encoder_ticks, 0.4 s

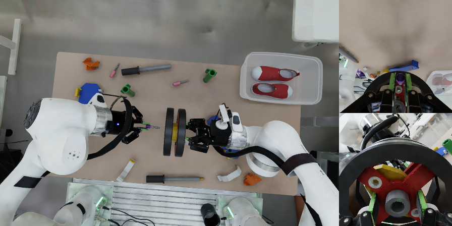R joints 23 -3 -7 -144 104 101 -96, 412 -28 210, 1 100 0, 71 0 -70, 58. L joints -21 -14 -1 -135 -45 125 -78, 423 102 176, -3 -62 -79, 100 -9 4, 13. Camera 448 11 819, 5 0 -100, 8 -100 0
2315,2019,1973,414,3233,3200,953,58,1807,1888,2035,512,1533,3470,1160,13

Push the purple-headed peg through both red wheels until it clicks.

2315,2019,1973,414,3233,3200,953,18,1789,1864,2032,483,1506,3499,1107,0
